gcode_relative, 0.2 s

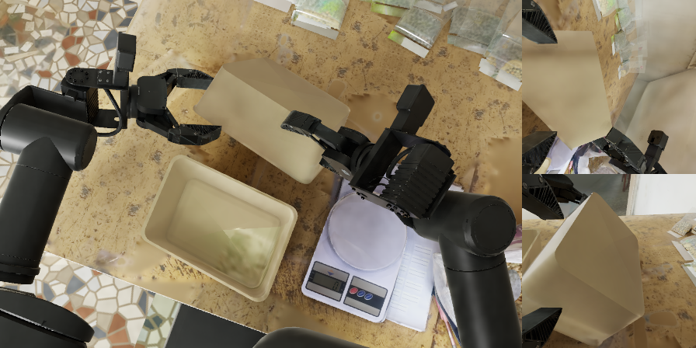R 397 99 151, 24 67 -70, -9 -70 -71, 108. L 409 242 142, 39 -88 -29, -82 -47 32, 108. Camera 149 78 845, 23 9 -97, 36 -93 0

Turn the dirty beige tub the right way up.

T1 G91 G1 X-11.0 Y8.2 Z6.9 A1.7 B7.4 C0.1 S108.0
T2 G91 G1 X-15.5 Y8.6 Z6.1 A0.0 B0.1 C0.6 S107.8
